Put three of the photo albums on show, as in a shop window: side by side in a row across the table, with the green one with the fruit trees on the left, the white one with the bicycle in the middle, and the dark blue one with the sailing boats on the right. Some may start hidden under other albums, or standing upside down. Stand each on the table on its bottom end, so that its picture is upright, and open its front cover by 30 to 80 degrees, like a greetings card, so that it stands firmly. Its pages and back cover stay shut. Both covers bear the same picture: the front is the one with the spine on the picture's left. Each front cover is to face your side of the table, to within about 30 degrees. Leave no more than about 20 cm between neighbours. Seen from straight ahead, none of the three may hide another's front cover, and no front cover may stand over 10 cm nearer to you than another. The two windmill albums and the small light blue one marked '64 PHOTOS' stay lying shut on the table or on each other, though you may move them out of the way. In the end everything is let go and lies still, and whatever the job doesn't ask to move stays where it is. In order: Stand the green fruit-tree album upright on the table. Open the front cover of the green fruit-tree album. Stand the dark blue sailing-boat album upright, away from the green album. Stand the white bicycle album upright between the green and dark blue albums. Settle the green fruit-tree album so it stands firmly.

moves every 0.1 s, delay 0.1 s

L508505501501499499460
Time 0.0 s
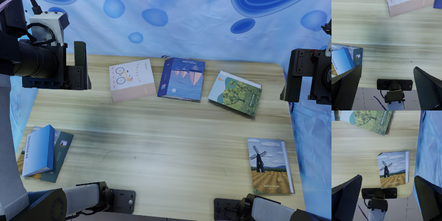C568 R576606301505588547600499491087 L438607312504588547600500493079

L517510501501497499460
L537522502503493496467
L552526503507488494490
L563530505511482490495
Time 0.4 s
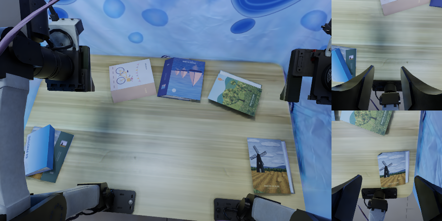C568 R576606301505588547600499491087 L451618311506590544600496494039

L566530512514476487500
L567531517517471482500
L568530521518468478500
L569528523519466472500
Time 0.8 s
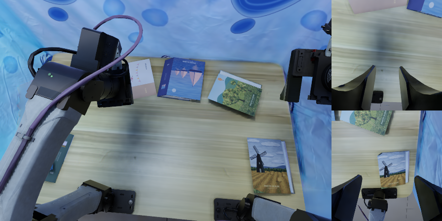C568 R576606301505588547600499491087 L471632311507587550599487509039

L571524525520465467500
L572523526519466462500
L575520526519467459500
L577520528516470456500
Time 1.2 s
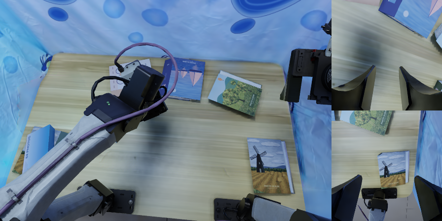C568 R576606301505588547600499491087 L496649313515576563583455533039

L580523528513472454500
L580523527510475454500
L582520525509478454500
L581515524508481457500
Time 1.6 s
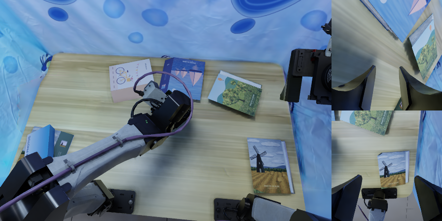C568 R576606301505588547600499491087 L519666316526566570555430545039

L578513523507483461500
L562503520506487468500
L551491520507489474500
L533479517507493481500
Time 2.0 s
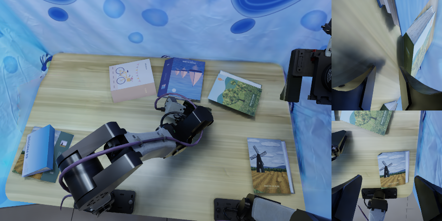C568 R576606301505588547600499491087 L535674319533559574534420549038

L520481513506495487500
L512481510505496491500
L509485509504497494500
L508488507503498496500
